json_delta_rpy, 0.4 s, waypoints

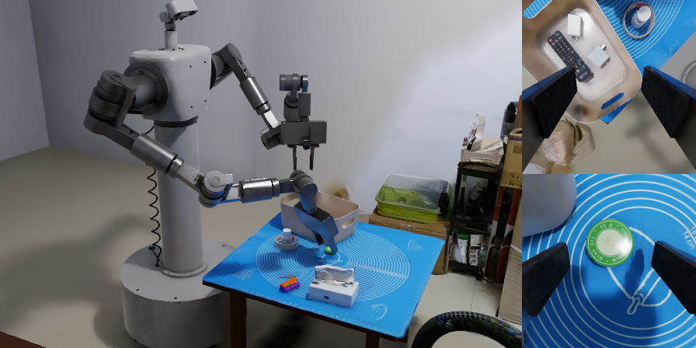R 584 3 35, 26 34 -90, 79 -61 0, 71. L 444 161 267, 4 -12 -99, -85 -52 3, 56. Camera 941 -1679 931, -32 88 -34, 94 34 0

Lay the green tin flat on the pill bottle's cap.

{"right": {"position": {"x": 6.7, "y": 10.9, "z": -16.0}, "rotation": {"roll": 0.5, "pitch": 0.0, "yaw": 2.5}}, "left": {"position": {"x": -0.8, "y": -1.1, "z": -0.1}, "rotation": {"roll": -0.1, "pitch": 0.1, "yaw": -0.1}, "grip": 0.60}}
